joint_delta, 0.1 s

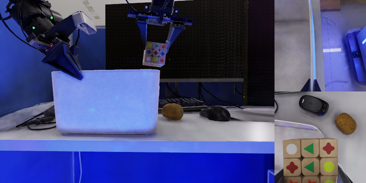R joints 30 124 137 -78 5 27, 437 -69 224, 38 14 -91, 5 -99 -13, 56. L joints -13 104 82 -58 40 81, 336 115 142, -5 -66 -75, -99 12 -4, 3. Camera -51 -7 115, 100 -2 -3, -2 -100 -1

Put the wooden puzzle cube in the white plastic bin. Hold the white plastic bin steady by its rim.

R516502520497509523459 L500500500500500500497
